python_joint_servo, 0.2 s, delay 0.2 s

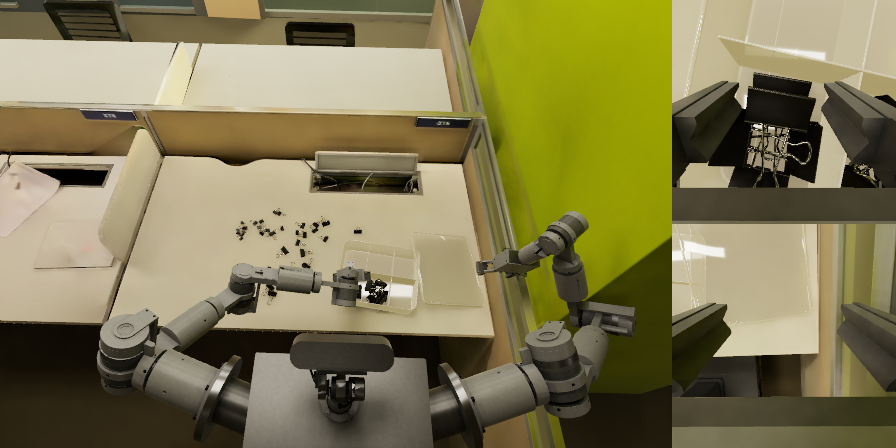R joints 128 -43 -79 -114 65 134 43, 402 -478 272, 24 3 -97, -4 -100 -4, 74. L joints 25 106 -4 -56 -40 74 -100, 475 -39 48, 40 -6 -92, 6 -99 9, 60. Camera -178 8 1437, 54 1 -84, 4 -100 1
right.servo_j([2.241, -0.749, -1.371, -1.995, 1.142, 2.346, 0.746])
right.gripper.move(0.074)
left.servo_j([0.434, 1.842, -0.070, -0.971, -0.698, 1.293, -1.739])
left.gripper.move(0.060)

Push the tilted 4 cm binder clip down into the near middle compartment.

left.servo_j([0.410, 1.826, -0.091, -1.027, -0.704, 1.341, -1.750])
left.gripper.move(0.058)
